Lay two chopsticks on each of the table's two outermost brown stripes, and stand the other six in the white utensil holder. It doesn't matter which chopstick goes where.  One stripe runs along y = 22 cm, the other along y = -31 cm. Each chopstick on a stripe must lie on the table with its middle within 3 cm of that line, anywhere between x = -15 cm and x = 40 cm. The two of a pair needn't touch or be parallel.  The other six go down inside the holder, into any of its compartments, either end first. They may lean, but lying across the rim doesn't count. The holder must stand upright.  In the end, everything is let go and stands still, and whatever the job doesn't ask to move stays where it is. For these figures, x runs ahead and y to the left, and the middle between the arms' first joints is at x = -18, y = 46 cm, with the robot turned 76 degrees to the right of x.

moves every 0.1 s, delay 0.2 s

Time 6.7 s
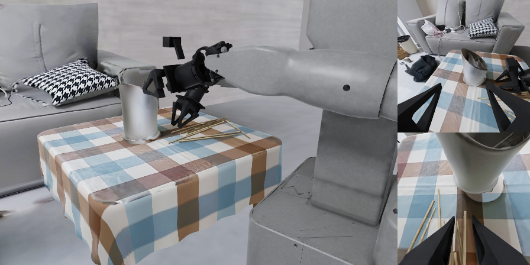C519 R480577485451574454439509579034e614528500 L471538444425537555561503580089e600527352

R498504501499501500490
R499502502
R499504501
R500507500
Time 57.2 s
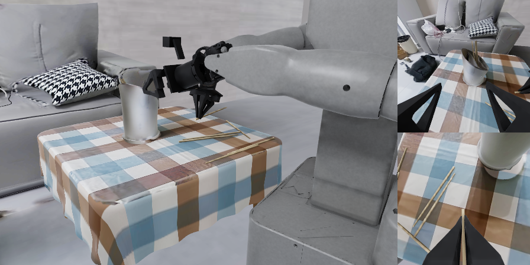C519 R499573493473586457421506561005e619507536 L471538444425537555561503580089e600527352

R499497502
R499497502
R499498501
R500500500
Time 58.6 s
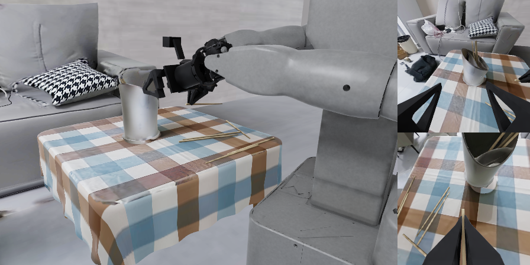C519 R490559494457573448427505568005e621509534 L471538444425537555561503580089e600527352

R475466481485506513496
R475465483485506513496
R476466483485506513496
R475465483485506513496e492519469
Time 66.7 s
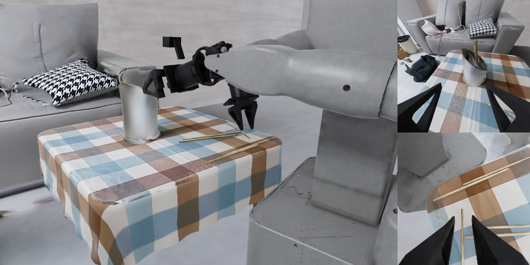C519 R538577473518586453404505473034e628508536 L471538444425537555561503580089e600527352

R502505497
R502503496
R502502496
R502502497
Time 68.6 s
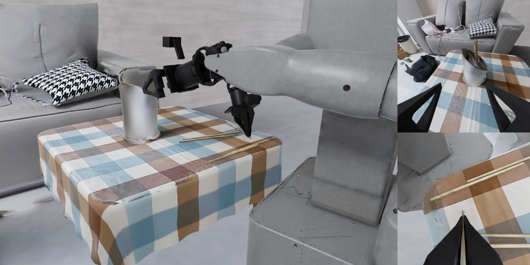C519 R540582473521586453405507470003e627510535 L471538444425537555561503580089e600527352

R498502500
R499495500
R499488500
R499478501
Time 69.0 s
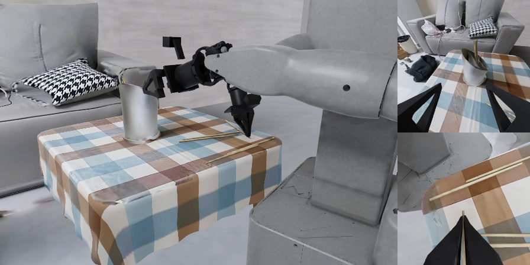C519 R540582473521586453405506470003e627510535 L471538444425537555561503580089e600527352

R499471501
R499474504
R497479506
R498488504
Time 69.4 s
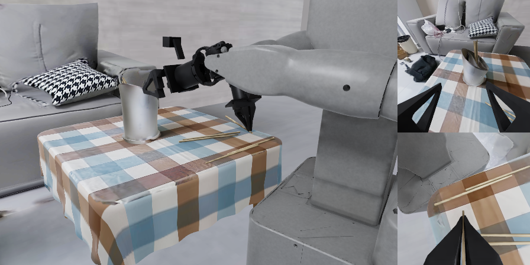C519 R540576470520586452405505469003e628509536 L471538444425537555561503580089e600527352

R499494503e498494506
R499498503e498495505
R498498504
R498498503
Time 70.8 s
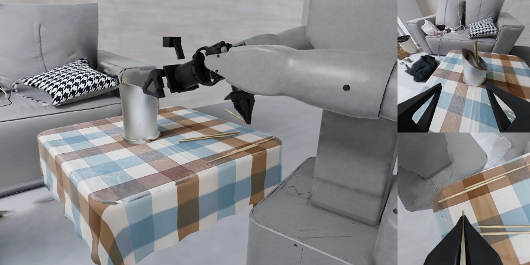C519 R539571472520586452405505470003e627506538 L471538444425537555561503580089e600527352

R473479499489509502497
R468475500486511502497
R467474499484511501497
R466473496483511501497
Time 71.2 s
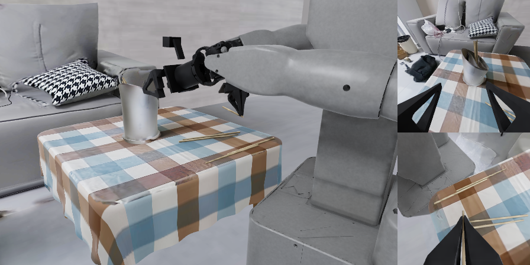C519 R531563473513580441402501480003e626506538 L471538444425537555561503580089e600527352

R465474496483511501497
R465473496483512502497
R465473496484512502497
R467473496484511501497
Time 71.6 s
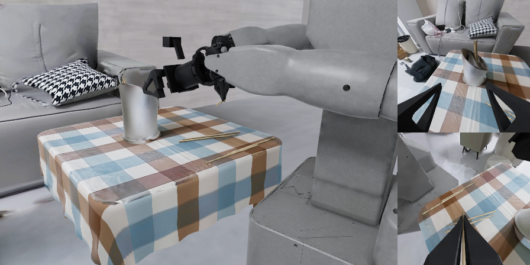C519 R517551474500564423400496497003e623508536 L471538444425537555561503580089e600527352

R466474496483511501497
R464473496483512502497
R465474496483512501497
R466473495483511501497
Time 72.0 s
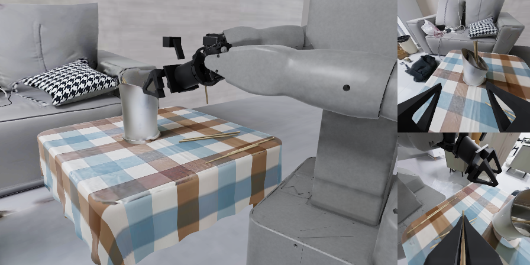C519 R502538474484544412401494515003e619511531 L471538444425537555561503580089e600527352

R465473496483511501497
R465472496483511501497
R465473496483511501497
R465473495483511501497
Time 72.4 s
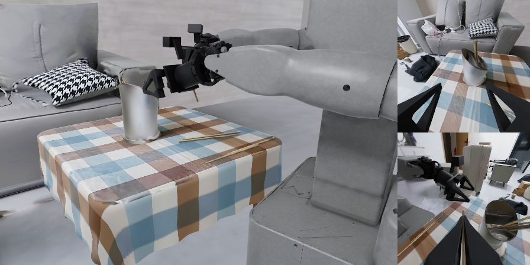C519 R488526474468522408405497532003e614515525 L471538444425537555561503580089e600527352

R465473495483512501497
R465472495483512501497
R465472495483511502497
R465473495483511502497e480512463
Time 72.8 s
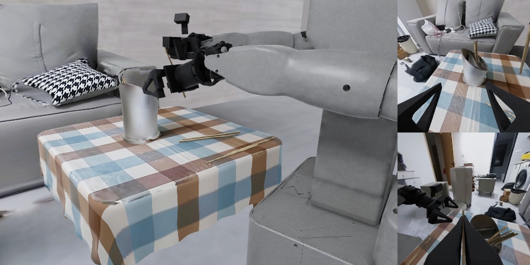C519 R474514475452500412412505548003e608519516 L471538444425537555561503580089e600527352

R464473495482511502497e479511461
R465479494482511501497
R466486495483511501497
R472500497485509501497
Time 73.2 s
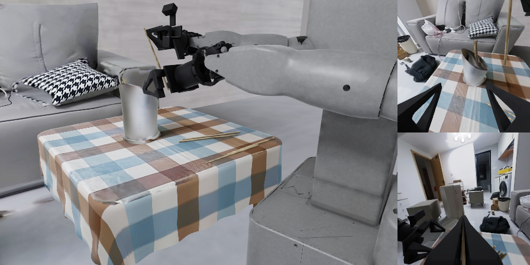C519 R459502476438480424421515560003e600522504 L471538444425537555561503580089e600527352

R476512500486508502497
R485528500491506501497
R493538499495504500497
R498529498
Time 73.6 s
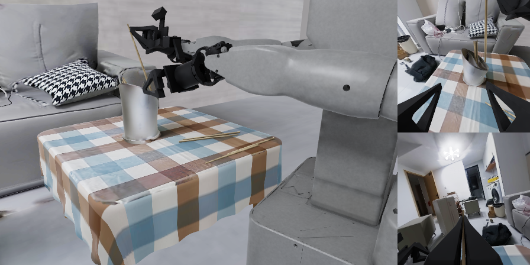C519 R448502476431465437428525565003e594523493 L471538444425537555561503580089e600527352

R501530500
R502533499
R502532499
R500530500
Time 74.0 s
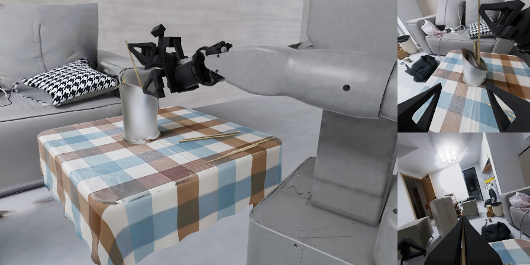C519 R447513476429463440430528566003e592524489 L471538444425537555561503580089e600527352

R501523498
R500518496
R500515496
R500512497e498498504
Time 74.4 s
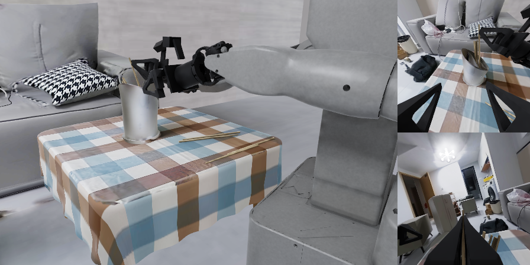C519 R448525478428463441431528566003e591524488 L471538444425537555561503580089e600527352

R500507497e499498507
R500505500
R500506502
R500508502
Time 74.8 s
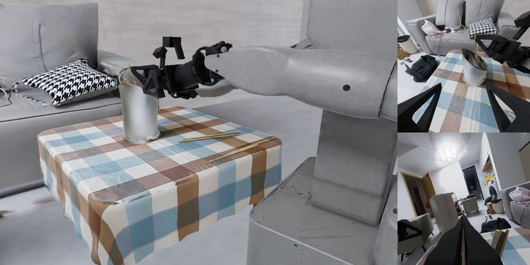C519 R448529475429463440430529565003e590523488 L471538444425537555561503580089e600527352

R501509500
R500508500
R500504500500500500514
R500501500500500500514
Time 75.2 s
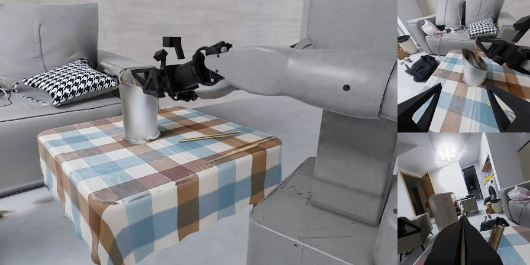C519 R448532476429463440430529566003e590523489 L471538444425537555561503580089e600527352

R500500500500500500512
hold
hold
hold
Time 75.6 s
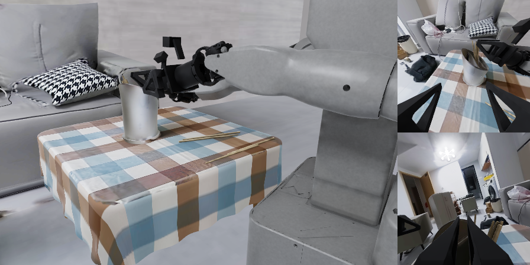C519 R448533476428464440430529566016e590523489 L471538444425537555561503580089e600527352

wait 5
R504500502502500498500
R507501505503500496500
R516501511507501493500
R524507519510502489500
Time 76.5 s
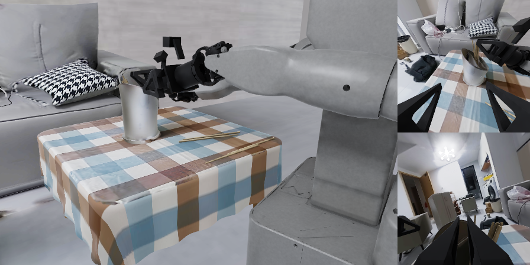C519 R448531476428464440431529566016e591523490 L471538444425537555561503580089e600527352

R535516516513502486536
R537522511514503484536
R538526499513502485523
R536527492512502486505
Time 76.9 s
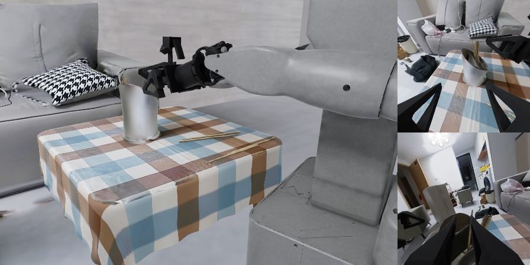C519 R455532483422484439438529573037e604526498 L471538444425537555561503580089e600527352

R527521492508501490500
R526519489508501491500
R528522490510502488500
R524516491508501491500
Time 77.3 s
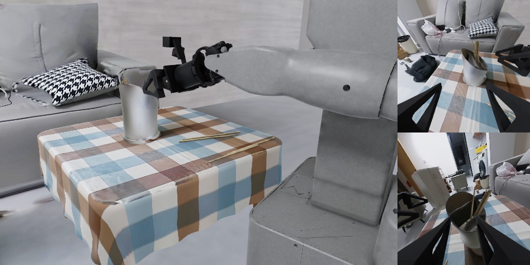C519 R467541482419507442446528579050e619527504 L471538444425537555561503580089e600527352

R527522493508501490500
R529526494511502487500
R526520491509501490500
R526518490508501491500e520501499
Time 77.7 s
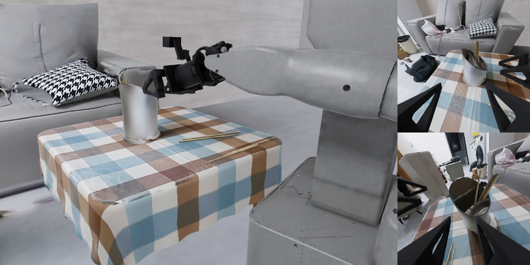C519 R475548479420526446452525584050e627528505 L471538444425537555561503580089e600527352

R528522492510502488500
R525521492508501490500
R526518490508501490500
R529523493510502488500
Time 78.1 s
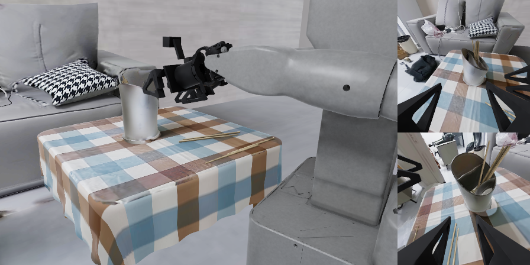C519 R484555476424544452457520588050e634528506 L471538444425537555561503580089e600527352

R525520494508502490500
R525521489507501490500
R525523492509502490500
R523518490507501491500
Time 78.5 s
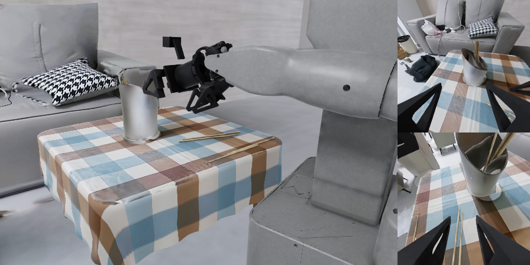C519 R493562474430559461462515591050e640527506 L471538444425537555561503580089e600527352

R518519493505500494500
R512519497504500496500
R509518498503501496500
R508515497502501497500
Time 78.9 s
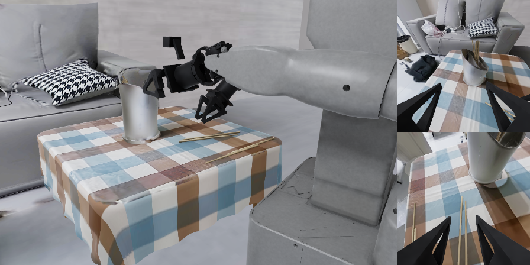C519 R500569471435569467464511593050e642528505 L471538444425537555561503580089e600527352

R508514496501500497500e502498504
R507510496e501497507
R505508498
R500507505
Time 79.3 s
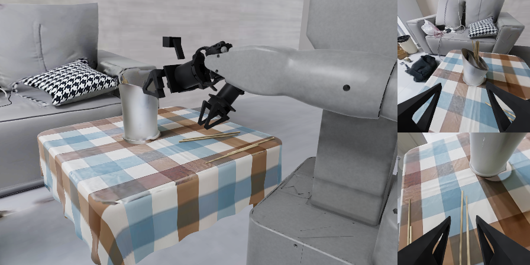C519 R502574469438572469465510593050e643528504 L471538444425537555561503580089e600527352

R500508504
R501509501501500499500
R501507500
R500504499
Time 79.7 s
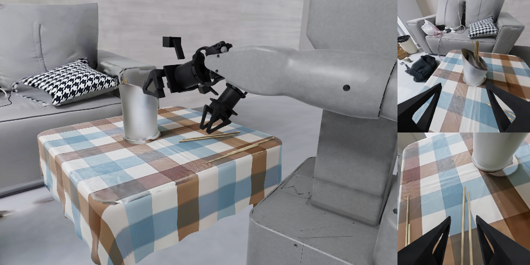C519 R503577470439573469465510593050e643528505 L471538444425537555561503580089e600527352

R500502499e499498505
Re499498505
hold
R501502501
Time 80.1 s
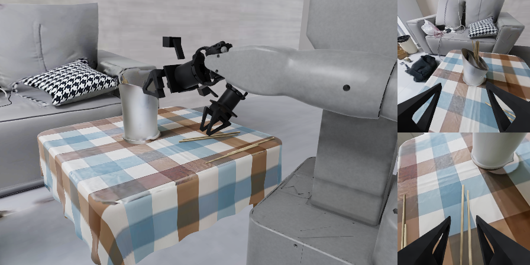C519 R503578469439573470465510593050e643527506 L471538444425537555561503580089e600527352

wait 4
R500504503
R500507506
R501509506
R500509503
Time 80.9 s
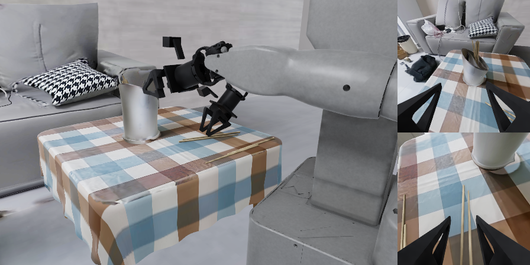C519 R503579470439573470465510593050e643527506 L471538444425537555561503580089e600527352

R499507500
R499506498
R499503498500500500460
R500503499500500500460
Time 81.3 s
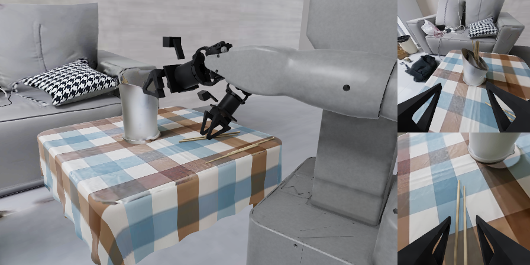C519 R504582472439573470466509594050e643527507 L471538444425537555561503580089e600527352

R502502497500500500462e499498504
R501502498500500500483e499498504
R501501499500500499491
R501501501500500499491
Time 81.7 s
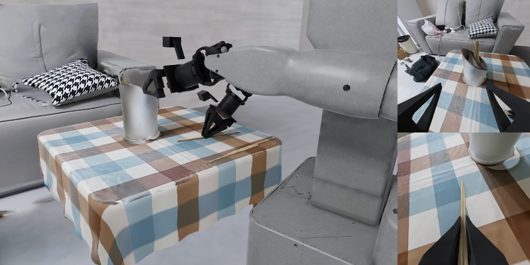C519 R503582471438572470466509594010e643527507 L471538444425537555561503580089e600527352

R501501499500500499491
R501494499
R501488500
R500478500
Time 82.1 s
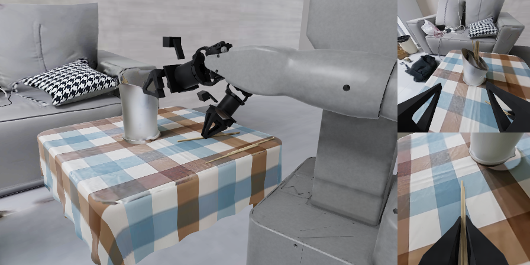C519 R503582471438573470466509594010e642527507 L471538444425537555561503580089e600527352

R499471501
R497471501
R498478500
R499488500e499496509
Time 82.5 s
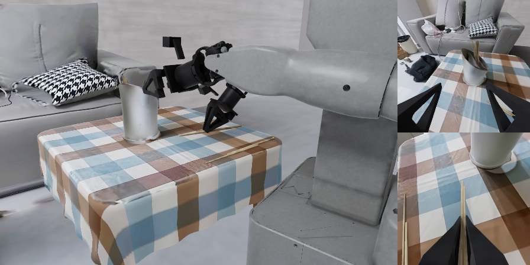C519 R504576471440574470466510593010e643526508 L471538444425537555561503580089e600527352

R499494500e499496508
R498496502
R498496500
R498496499
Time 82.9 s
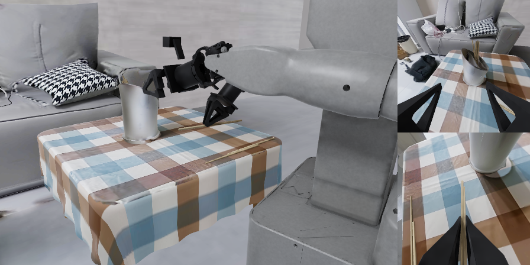C519 R504572472440574470466510594010e643525510 L471538444425537555561503580089e600527352

R498497499
R498497500
R499499499
hold
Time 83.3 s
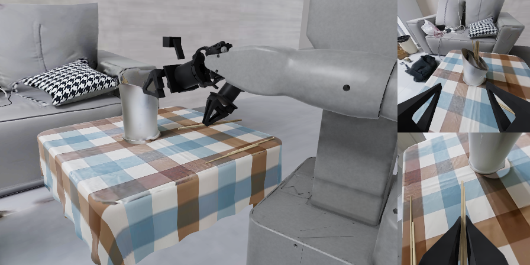C519 R504572472439574471466510594010e643525511 L471538444425537555561503580089e600527352

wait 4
R496501507
R492502514
R484500525
R480501533
R480500535501499501491e482489521
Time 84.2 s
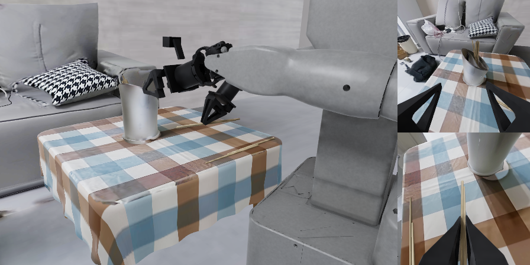C519 R502571474439574470465510593010e641524512 L471538444425537555561503580089e600527352

R479499536e481488522
R479499538
R479501538
R486500525
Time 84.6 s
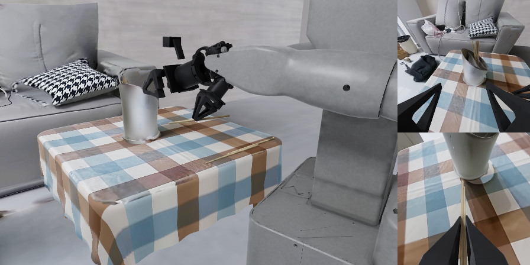C519 R494572486439573469464509593010e634521519 L471538444425537555561503580089e600527352

R486500525
R483501527
R480501533
R484499528
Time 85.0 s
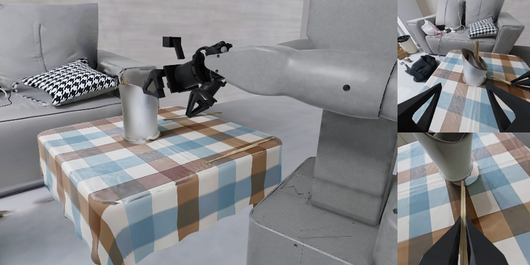C519 R489572496440574469464509593010e629518523 L471538444425537555561503580089e600527352

R484497526500499501491
R482499526e480489511
R478501532
R483497528
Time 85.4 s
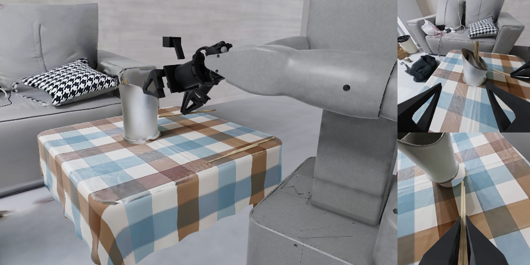C519 R483573507440574469464510593010e624515527 L471538444425537555561503580089e600527352

R483496526
R482499527
R479501532
R484498525
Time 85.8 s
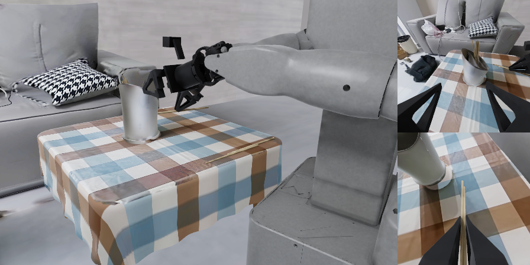C519 R477573518440573469463510593010e617511530 L471538444425537555561503580089e600527352

R483497524501499500491
R482499527
R479502531
R483497524
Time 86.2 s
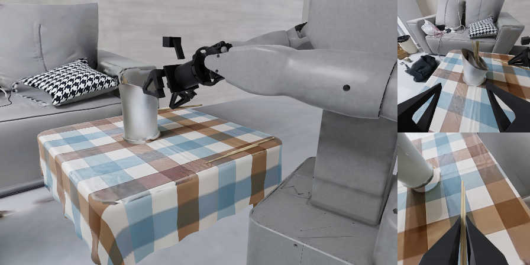C519 R471573528440574468463510592010e609508532 L471538444425537555561503580089e600527352

R483497524
R482499527
R479502531
R483497521
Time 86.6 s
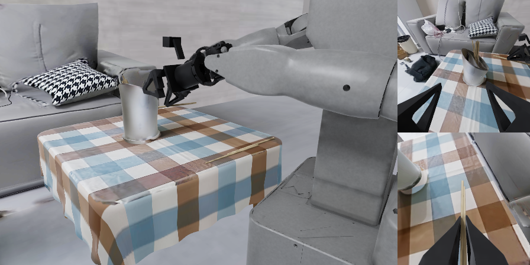C519 R465574539440574468463510592010e600504532 L471538444425537555561503580089e600527352

R484499518501499501491
R487505516
R489510517
R491504510
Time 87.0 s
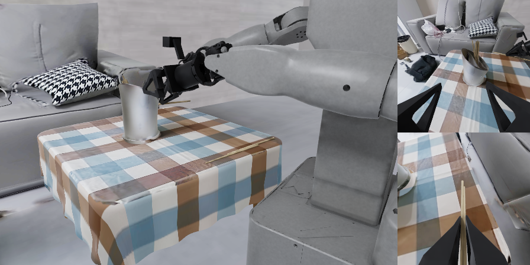C519 R459574548440573468462509592010e590500531 L471538444425537555561503580089e600527352

R492504506
R495509504
R497511502
R498509500
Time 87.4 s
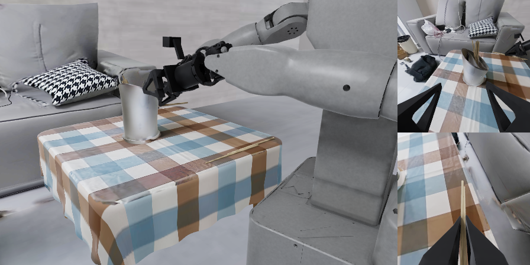C519 R456577553440573469462509592010e581497528 L471538444425537555561503580089e600527352

R498507501
R498503501
R498504501
R498506501
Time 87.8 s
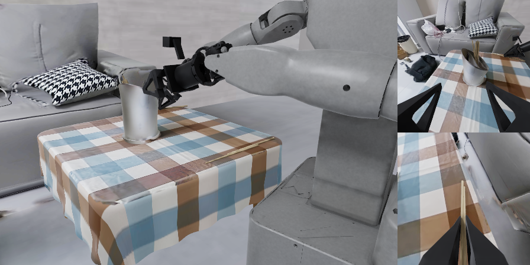C519 R456581554440574469463509592010e576496524 L471538444425537555561503580089e600527352

R498506500
R497503497500499500514
R500502499500499500511e494499494
R500501499500500500509
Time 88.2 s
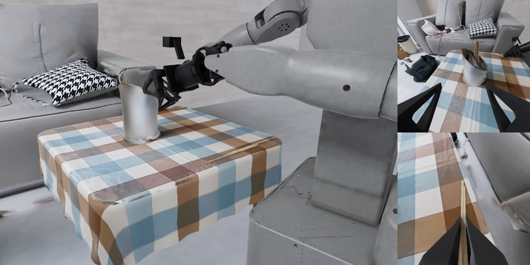C519 R455582554440573469463509592010e572494521 L471538444425537555561503580089e600527352

R501501498
R503504498
R502504498e498500498
R501502499
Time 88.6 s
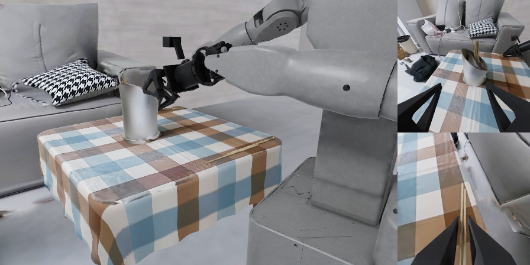C519 R454581554439573468461508592019e570494520 L471538444425537555561503580089e600527352

R501502500
hold
hold
hold
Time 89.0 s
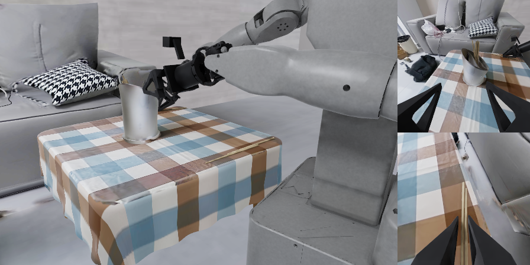C519 R454582554440573468462508592019e571494521 L471538444425537555561503580089e600527352

hold
R501493500
R501487500
R499472498
R501461505
R504456509501500500527
R503455507501500500527
